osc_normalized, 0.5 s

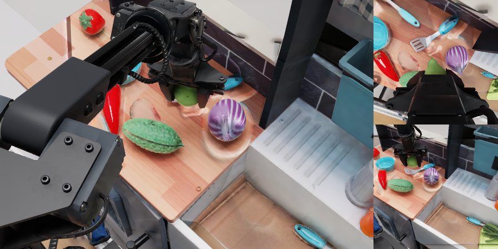R 268 126 97, 15 5 -99, 49 -87 3, 36. Camera 20 -137 608, 36 38 -85, 73 -68 0

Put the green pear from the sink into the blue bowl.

[-0.001, 0.345, 0.001, 0.018, 0.012, 0.111, 1.00]
